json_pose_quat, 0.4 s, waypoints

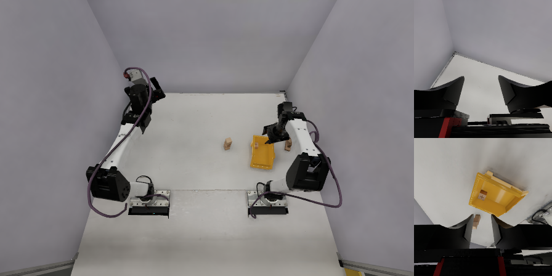R 288 -307 152, 21 -6 -97, -95 -23 -20, 47. L 439 287 341, 96 19 -19, 23 -94 24, 92. Camera -170 12 967, 49 0 -87, 0 -100 0
{"right": {"position": [0.288, -0.307, 0.152], "rotation": [0.043, -0.778, 0.619, -0.104], "gripper": 0.047}, "left": {"position": [0.439, 0.287, 0.341], "rotation": [0.017, 0.754, 0.166, 0.635], "gripper": 0.092}}

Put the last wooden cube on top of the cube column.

{"right": {"position": [0.285, -0.291, 0.114], "rotation": [0.045, -0.670, 0.735, -0.094], "gripper": 0.048}}
